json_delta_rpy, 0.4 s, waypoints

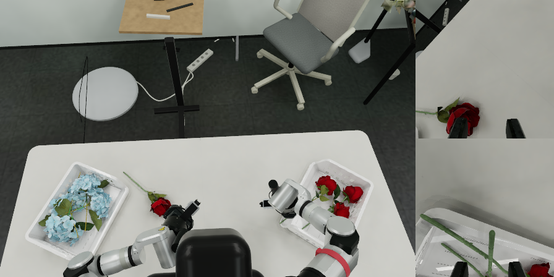R 368 -389 98, 4 -30 -95, 99 -8 7, 36. L 335 77 218, 62 -20 -76, -64 -70 -33, 35. Camera 44 -10 1417, 46 -2 -89, -4 -100 0

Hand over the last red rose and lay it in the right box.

{"right": {"position": {"x": 1.0, "y": -0.3, "z": 21.2}, "rotation": {"roll": 0.1, "pitch": -0.2, "yaw": -0.3}, "grip": 0.41}, "left": {"rotation": {"roll": 0.0, "pitch": 0.1, "yaw": 0.1}, "grip": 0.40}}
